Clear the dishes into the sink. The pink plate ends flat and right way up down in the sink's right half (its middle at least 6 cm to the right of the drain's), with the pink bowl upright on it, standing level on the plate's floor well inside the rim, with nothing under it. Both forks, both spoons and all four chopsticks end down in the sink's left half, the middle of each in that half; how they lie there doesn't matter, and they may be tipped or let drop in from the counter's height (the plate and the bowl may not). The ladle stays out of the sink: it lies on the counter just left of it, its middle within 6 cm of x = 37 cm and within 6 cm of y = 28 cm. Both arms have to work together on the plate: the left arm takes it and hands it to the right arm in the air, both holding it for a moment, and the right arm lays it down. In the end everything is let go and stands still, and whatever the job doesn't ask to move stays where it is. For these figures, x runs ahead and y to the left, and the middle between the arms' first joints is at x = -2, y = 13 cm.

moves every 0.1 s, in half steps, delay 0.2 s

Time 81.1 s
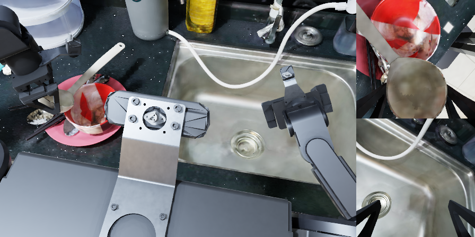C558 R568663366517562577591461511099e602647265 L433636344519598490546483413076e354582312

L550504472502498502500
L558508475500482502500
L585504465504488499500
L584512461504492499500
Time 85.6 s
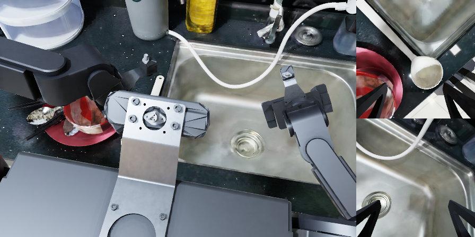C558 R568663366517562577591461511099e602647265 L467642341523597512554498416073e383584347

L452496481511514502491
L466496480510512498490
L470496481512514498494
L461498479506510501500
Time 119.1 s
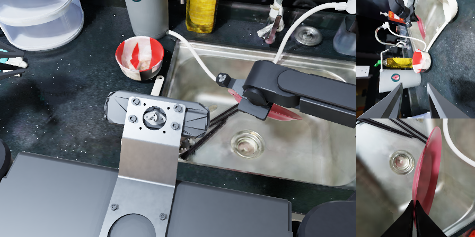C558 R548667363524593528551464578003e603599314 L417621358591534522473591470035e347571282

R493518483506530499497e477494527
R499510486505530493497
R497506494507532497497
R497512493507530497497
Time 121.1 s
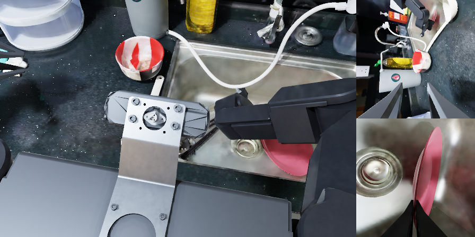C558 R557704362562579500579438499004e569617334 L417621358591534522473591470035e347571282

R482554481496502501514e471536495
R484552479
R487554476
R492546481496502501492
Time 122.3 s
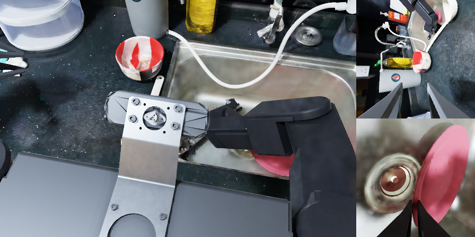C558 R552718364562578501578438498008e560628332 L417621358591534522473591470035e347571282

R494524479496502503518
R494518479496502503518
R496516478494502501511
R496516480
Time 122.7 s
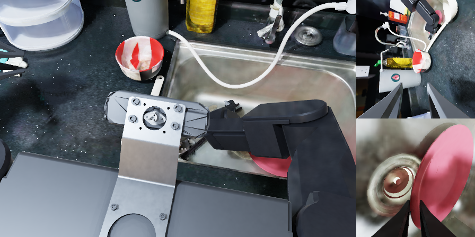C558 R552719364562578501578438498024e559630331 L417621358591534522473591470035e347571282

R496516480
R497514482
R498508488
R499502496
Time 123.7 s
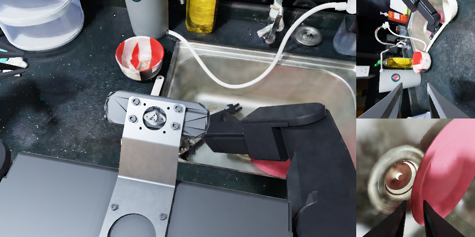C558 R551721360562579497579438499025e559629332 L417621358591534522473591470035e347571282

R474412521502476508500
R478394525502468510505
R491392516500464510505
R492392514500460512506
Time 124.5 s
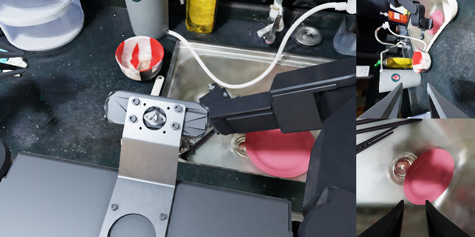C558 R540689364547587515580451534033e571603337 L417621358591534522473591470035e347571282

R454398517501460514500
R448402518501462514505
R447406518499464516500
R445406521501464516505e509420494
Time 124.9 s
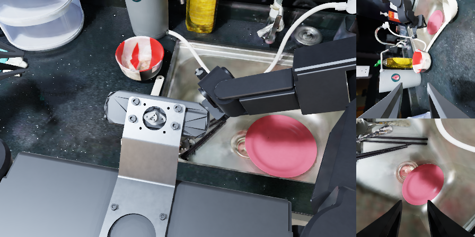C558 R530672366533591524571459557038e576589337 L417621358591534522473591470035e347571282

R447404522503464514500e505418493
R446404525502462512505
R437412522501464516500
R437430524503468514500
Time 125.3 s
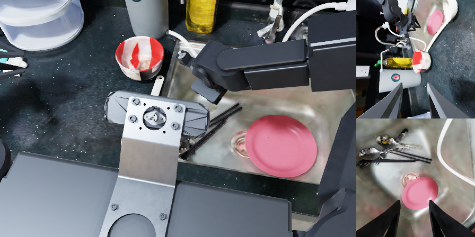C558 R518656369516595527556469576043e576577336 L417621358591534522473591470035e347571282

R439444530502470512500
R450460528502478508500
R449470532503482507500e469478510
R439476534502478510500e464484513
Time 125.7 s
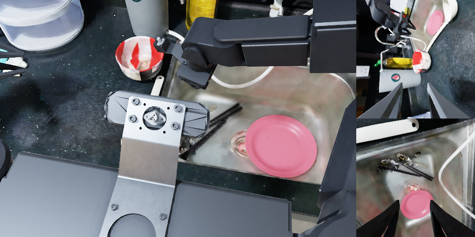C558 R506648371501596527540475588045e574571336 L417621358591534522473591470035e347571282

R441478534503478507500
R441482534503480507500
R439486534502478510500
R439488532502480510500
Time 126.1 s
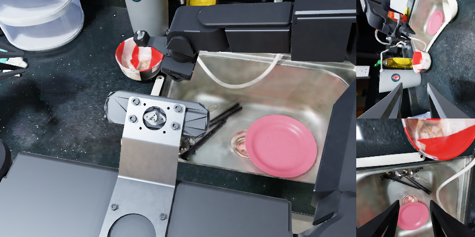C558 R494646375491596525525478594045e567570339 L417621358591534522473591470035e347571282

R449490530502484508505
R458494524501486506505
R461496522501488506500
R468500516499490504500e479518508
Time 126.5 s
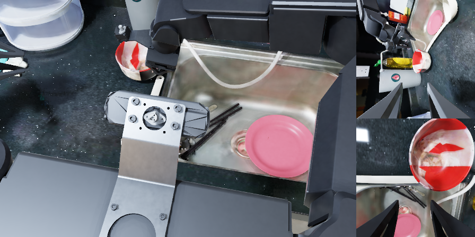C558 R482644379481596522512480597048e560571342 L417621358591534522473591470035e347571282

R481500516e487518507
R485500515503496504500
R486498513502494502500
R484498511502494502500
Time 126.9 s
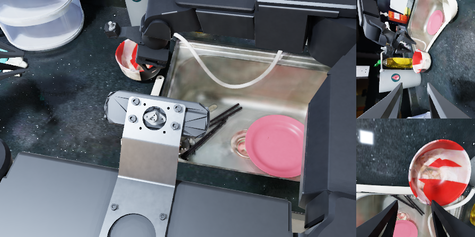C558 R477644380478595520507481598049e556573343 L417621358591534522473591470035e347571282

R484498511500496502500
R486500511500496502500
R486500511501496504500
R489500508
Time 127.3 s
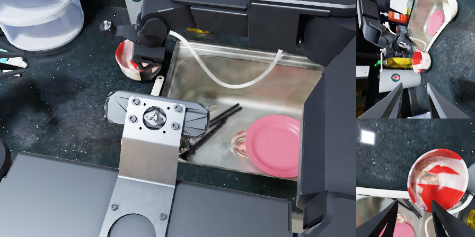C558 R474644381476595518503482598049e554573343 L417621358591534522473591470035e347571282

R495500507
R499500506
R501500504
R499500504
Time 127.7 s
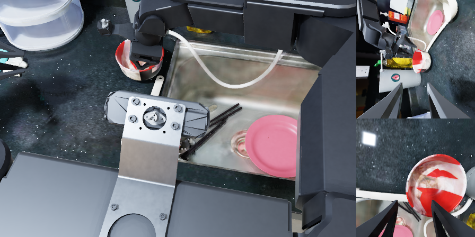C558 R473644382474595518502482598049e553573344 L417621358591534522473591470035e347571282

hold
hold
hold
hold
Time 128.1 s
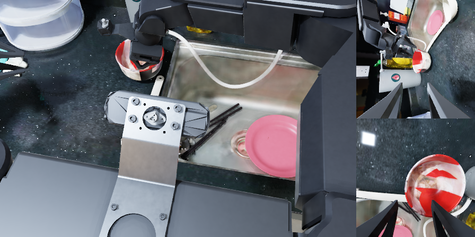C558 R473644382474595518502482598049e553574344 L417621358591534522473591470035e347571282

R498504490
R494510479
R491524473
R488536470
R486546482
R486552489
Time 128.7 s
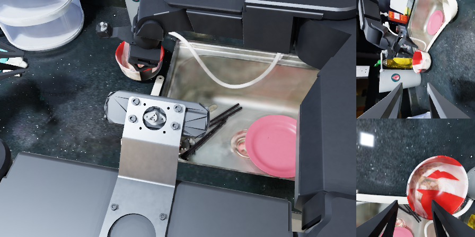C558 R472647381474594520504481598049e552576344 L417621358591534522473591470035e347571282

R489544496
R497536507
R504520509502502498460e496520501
R505510503502500498460e500514500
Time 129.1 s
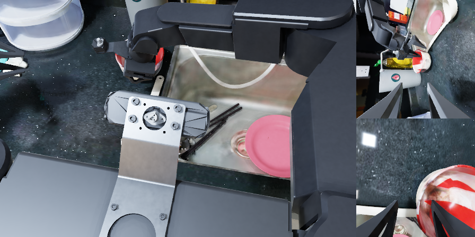C558 R468655379473595518501481598049e549581345 L417621358591534522473591470035e347571282

R502504498498500500464
R504496501500500498485
R505498503500502498495
R503498504
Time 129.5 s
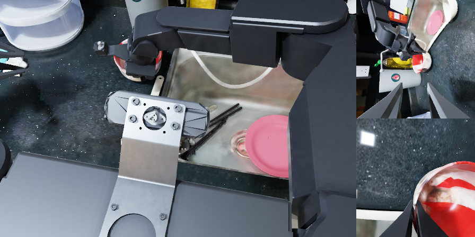C558 R469656379474595518501481598005e549583345 L417621358591534522473591470035e347571282

R502496502
R502484502
R502470502
R500452502
R499436504
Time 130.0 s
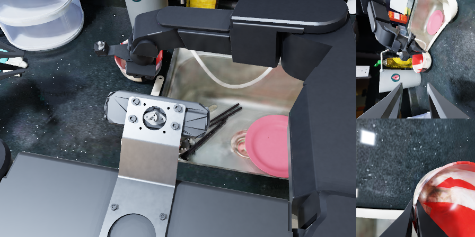C558 R469656379476595517502482598005e549581345 L417621358591534522473591470035e347571282

R499438504
R499448496e513480495
R499468494e512492498
R499482494
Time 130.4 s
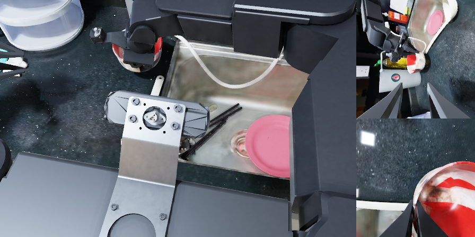C558 R469647380476595519502481598005e549578345 L417621358591534522473591470035e347571282

R505494495
R505496495
R506494497
R506496497
R506494499
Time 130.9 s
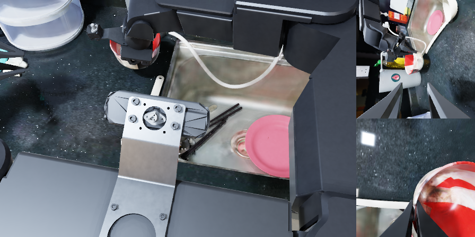C558 R468645380475595519501481598005e550577345 L417621358591534522473591470035e347571282

R504494499
R502496500
R500496500
hold
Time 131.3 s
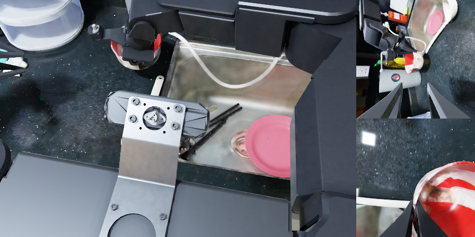C558 R469645379475595518501481598005e552577344 L417621358591534522473591470035e347571282

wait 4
R520498490
R539498480
R560496472500502502496
R565498465
R550498466
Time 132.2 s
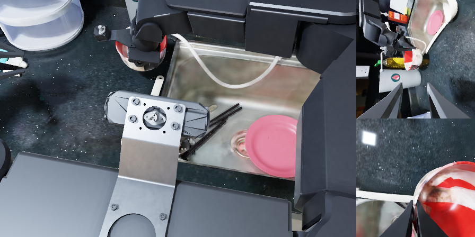C558 R475644377475595519503482598005e558577343 L417621358591534522473591470035e347571282

R549498468500500500496
R555498467
R568498462e573512468
R544500477e547514479
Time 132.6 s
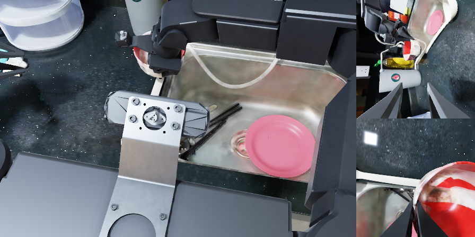C558 R486643370474595517504483598005e570576339 L417621358591534522473591470035e347571282

R536504475500502502496
R547514467
R565518459
R575524467498504498496
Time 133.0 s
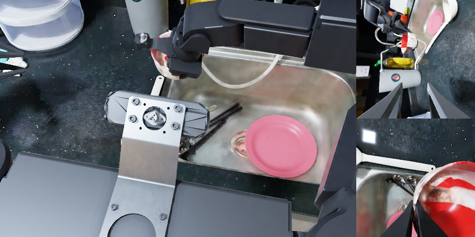C558 R496641366474595520505481598005e581576333 L417621358591534522473591470035e347571282

R567530465
R562536464496500501496
R567542469e556536455
R570546472496502499496e552538453
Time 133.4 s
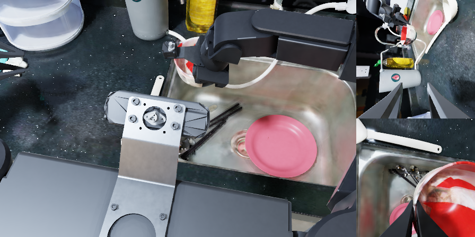C558 R510642362474594521507480598005e593577325 L417621358591534522473591470035e347571282

R565546475
R563540478498504500496
R567544477
R568550473
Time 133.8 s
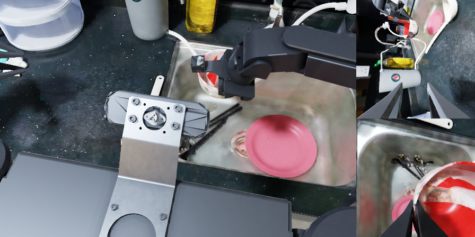C558 R524648358474594521509480598005e603581316 L417621358591534522473591470035e347571282

R543540482
R543538482496504499496
R552542482
R575550477495506497496
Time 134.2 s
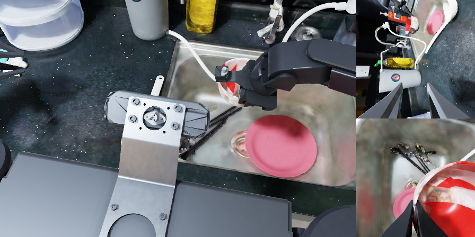C558 R533652356473594521510480598005e610583307 L417621358591534522473591470035e347571282

R552540484495506497496
R546542487495504497496
R557550489
R575560486495508497496e524528457
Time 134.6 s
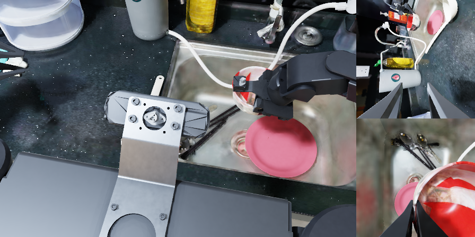C558 R542657353473594521510480598005e615584300 L417621358591534522473591470035e347571282

R579566487495510497496e520532457
R565568490496508501496
R560564495496508499496
R558570495495508497496
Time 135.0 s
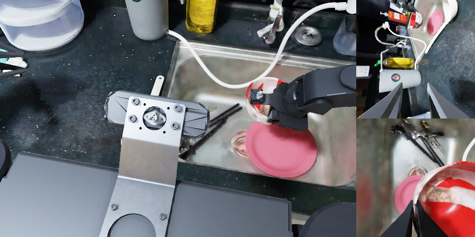C558 R554666350473594521512481598005e618587294 L417621358591534522473591470035e347571282

R556580493495506497496
R555584491495506497496
R555590487493508495496
R553590488493508495496
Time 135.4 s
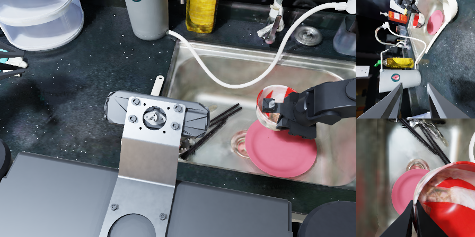C558 R562677351472593523514480597005e619591292 L417621358591534522473591470035e347571282

R547590489495506497496
R539592489495504497496
R530590488493504495496
R518584488493502497496
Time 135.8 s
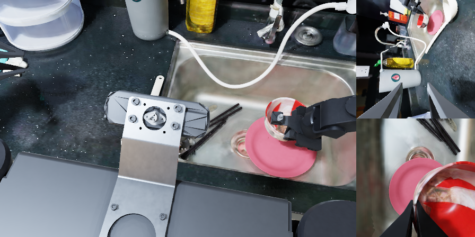C558 R570690350473593523518481597005e618596292 L417621358591534522473591470035e347571282

R507558493e488536510
R508552490495500497496
R505548495
R502548498
